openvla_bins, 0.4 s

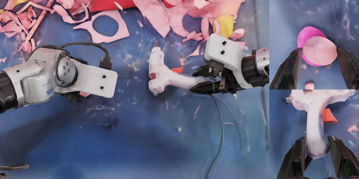R 123 -15 646, -72 18 67, 27 -82 50, 30. L -107 -9 693, 18 17 97, -21 97 -13, 49. Camera 714, 3 -11 -99

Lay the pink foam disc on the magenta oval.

128 128 128 128 128 128 0 128 129 128 128 128 128 19
